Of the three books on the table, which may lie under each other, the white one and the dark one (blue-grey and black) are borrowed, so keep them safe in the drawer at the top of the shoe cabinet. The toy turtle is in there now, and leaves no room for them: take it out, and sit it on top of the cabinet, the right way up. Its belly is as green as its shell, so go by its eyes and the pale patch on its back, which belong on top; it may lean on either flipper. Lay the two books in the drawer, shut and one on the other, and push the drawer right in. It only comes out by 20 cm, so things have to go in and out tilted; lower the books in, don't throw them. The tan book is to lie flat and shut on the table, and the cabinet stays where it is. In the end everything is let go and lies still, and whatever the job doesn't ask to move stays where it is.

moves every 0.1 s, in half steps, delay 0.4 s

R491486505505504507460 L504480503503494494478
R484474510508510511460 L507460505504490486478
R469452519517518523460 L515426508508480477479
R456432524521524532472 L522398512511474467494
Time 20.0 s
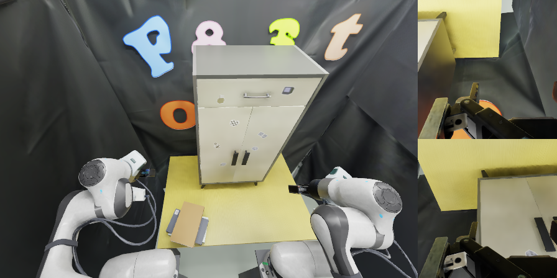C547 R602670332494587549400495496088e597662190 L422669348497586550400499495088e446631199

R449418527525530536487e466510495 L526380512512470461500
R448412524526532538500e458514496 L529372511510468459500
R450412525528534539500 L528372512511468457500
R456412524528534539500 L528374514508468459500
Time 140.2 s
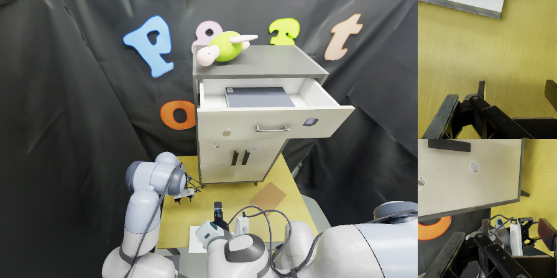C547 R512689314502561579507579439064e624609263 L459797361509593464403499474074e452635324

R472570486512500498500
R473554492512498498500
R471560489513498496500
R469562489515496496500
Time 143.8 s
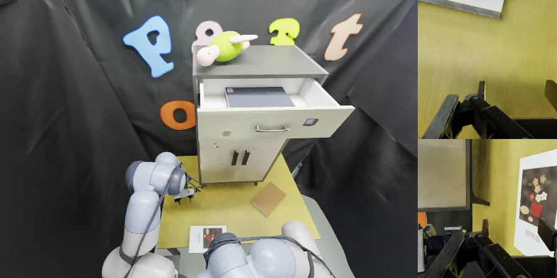C547 R506788283512535593505593465064e519652254 L459797361509593464403499474074e452635324

R470568495521484509500
R472560496521484509500
R472546498517484507500
R472538498515484506500
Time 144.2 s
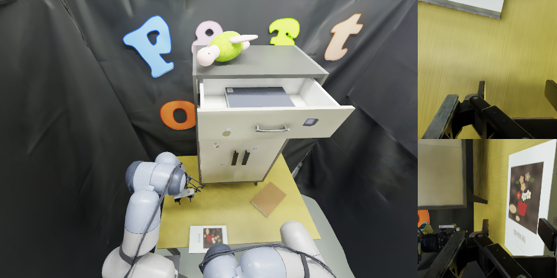C547 R506799281509529595504596471064e516665249 L459797361509593464403499474074e452635324

R472528500515484506500
R471522502513486506500
R471518502513486506500
R473516502513486506500
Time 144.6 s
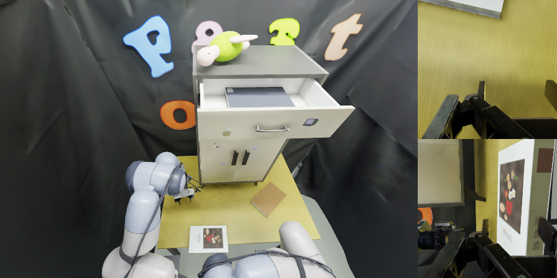C547 R506808280507524597503597476064e515677244 L459797361509593464403499474074e452635324

R473514502513486506500
R476514500511486506500
R476512500511486506500
R475506502511486506500
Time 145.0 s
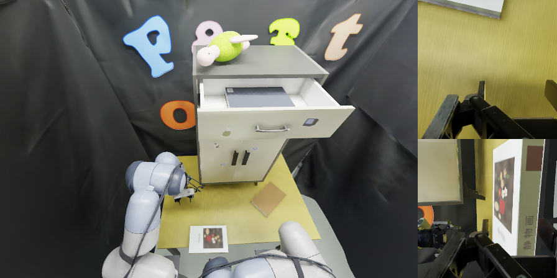C547 R506813280506521598502598479064e515683242 L459797361509593464403499474074e452635324

R475500502510486504500
R475496502510486504500
R475494502508486503500
R475494502508486503500
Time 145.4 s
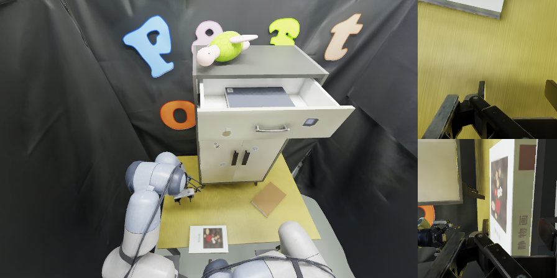C547 R505815279505520598501598480064e515687241 L459797361509593464403499474074e452635324

R477494503508486503500
R484496502508490503500
R490498500506494503500
R494500501
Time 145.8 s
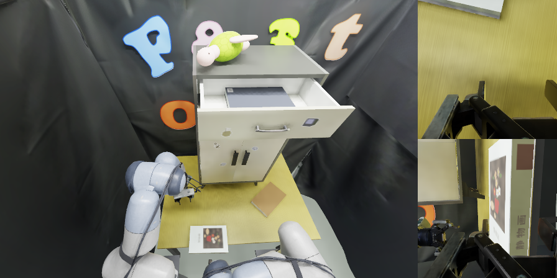C547 R505816279504519598501598481064e516688241 L459797361509593464403499474074e452635324

hold
hold
hold
hold
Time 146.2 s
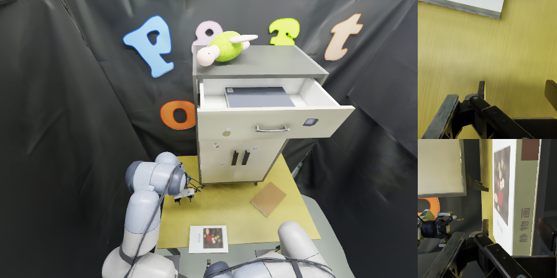C547 R503815279499516599501599484064e516689240 L459797361509593464403499474074e452635324

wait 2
R503520507506500499500
R504540515514498500500
R504554525520498499500
R503564531522498499500
R502552537518498499500
R498534540512498498500
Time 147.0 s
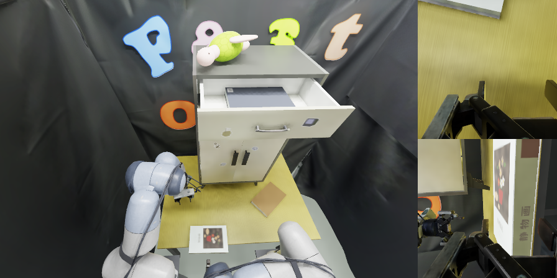C547 R502816280499514599500599486064e517691239 L459797361509593464403499474074e452635324

R493514543506498499500e507522497
R489500545e498498502
R489496531
R494498527
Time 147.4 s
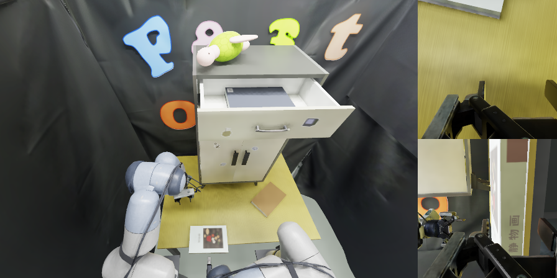C547 R503823285498505600499600495064e519702238 L459797361509593464403499474074e452635324

R498498524
R500498526495500495500
R503498521495500495500
R505498521495500495500
